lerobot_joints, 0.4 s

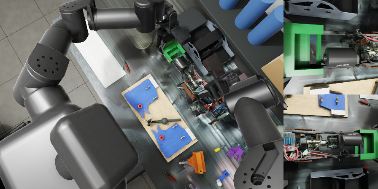R joints -118 -11 140 -86 -86 21 31, 484 -11 208, -1 34 -94, 100 1 -1, 107. L joints -44 47 -48 -91 -9 31 -79, 485 232 142, 0 -35 -94, -100 -1 0, 84. Camera 157 -29 1026, 10 16 -98, 84 -55 0
{"right_j1.pos": -118.1, "right_j2.pos": -11.4, "right_j3.pos": 140.3, "right_j4.pos": -86.5, "right_j5.pos": -85.6, "right_j6.pos": 20.8, "right_j7.pos": 31.3, "right_grip.pos": 100, "left_j1.pos": -44.4, "left_j2.pos": 47.0, "left_j3.pos": -48.4, "left_j4.pos": -91.4, "left_j5.pos": -8.7, "left_j6.pos": 30.9, "left_j7.pos": -78.9, "left_grip.pos": 79}

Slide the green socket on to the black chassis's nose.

{"right_j1.pos": -118.1, "right_j2.pos": -11.4, "right_j3.pos": 140.3, "right_j4.pos": -86.5, "right_j5.pos": -85.6, "right_j6.pos": 20.8, "right_j7.pos": 31.3, "right_grip.pos": 100, "left_j1.pos": -44.8, "left_j2.pos": 45.2, "left_j3.pos": -49.1, "left_j4.pos": -92.3, "left_j5.pos": -9.6, "left_j6.pos": 33.1, "left_j7.pos": -78.9, "left_grip.pos": 40}
